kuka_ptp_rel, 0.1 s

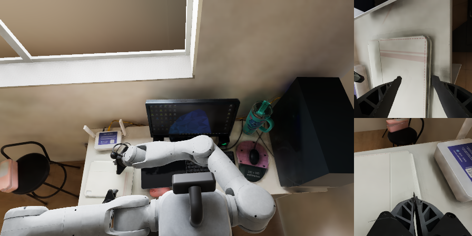R joints -21 -112 -18 -62 87 31 -13, 307 387 56, 16 64 -76, 97 -24 0, 0. L joints 78 24 13 -134 10 20 33, 135 364 39, 59 -4 -80, -80 7 -59, 54. Camera -48 47 1176, 48 -2 -88, -5 -100 -1

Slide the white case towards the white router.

R: GRIP(0.2)
L: PTP_REL {A1 -0.86, A2 -0.13, A3 -1.71, A4 -0.80, A5 -2.12, A6 0.87, A7 -3.31}
L: GRIP(55.0)
